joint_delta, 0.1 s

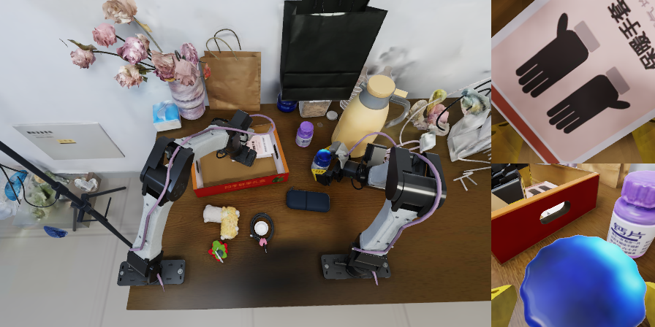R joints -15 106 34 24 -62 -45, 352 -255 56, 53 77 -35, 82 -57 -1, 94. L joints -34 130 96 -40 -2 -6, 410 38 16, 25 -13 -96, -47 -88 0, 83. Camera -133 6 919, 49 1 -87, -3 -100 -2

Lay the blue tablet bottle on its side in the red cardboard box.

L502502510513501502501
